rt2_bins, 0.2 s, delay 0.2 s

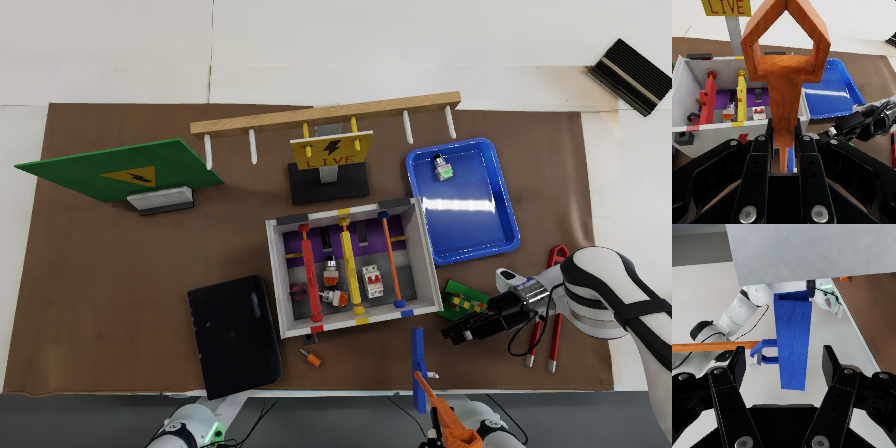R 308 -245 173, -40 91 -6, -5 -9 -99, 65. L 237 -150 380, 81 -3 -58, 2 -100 7, 20. Camera 454 18 866, 15 -2 -99, 0 -100 2

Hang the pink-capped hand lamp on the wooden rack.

0 128 128 128 128 128 128 65 123 140 144 128 128 128 254
